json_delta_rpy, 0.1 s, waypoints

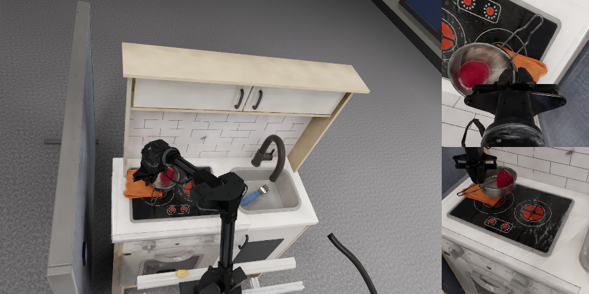R 333 150 134, 1 1 -100, -40 92 0, 7. Camera -208 243 943, 61 -31 -73, -18 -95 25

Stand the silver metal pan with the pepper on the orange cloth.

{"arm": {"position": {"x": -0.3, "y": 39.5, "z": -5.8}, "rotation": {"roll": -0.2, "pitch": -0.6, "yaw": 10.9}, "grip": 0.00}}
